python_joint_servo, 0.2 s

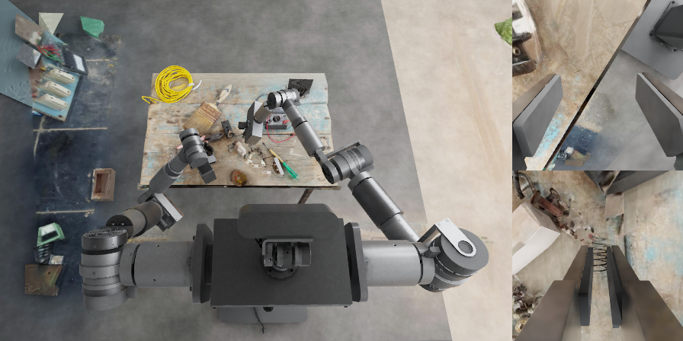R joints 163 -114 -100 -13 22 77 -63, 558 88 37, 3 36 -93, 100 -8 0, 8. L joints -113 -90 140 -124 -27 137 -8, 362 239 108, -1 -1 -100, -86 -50 1, 44. Camera -43 55 1203, 35 -1 -94, 0 -100 1
right.servo_j([2.845, -1.982, -1.753, -0.224, 0.386, 1.342, -1.099])
right.gripper.move(0.008)
left.servo_j([-1.981, -1.579, 2.451, -2.164, -0.465, 2.386, -0.142])
left.gripper.move(0.044)

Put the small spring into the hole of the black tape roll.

right.servo_j([2.822, -1.962, -1.759, -0.364, 0.378, 1.449, -1.045])
right.gripper.move(0.001)
left.gripper.move(0.045)
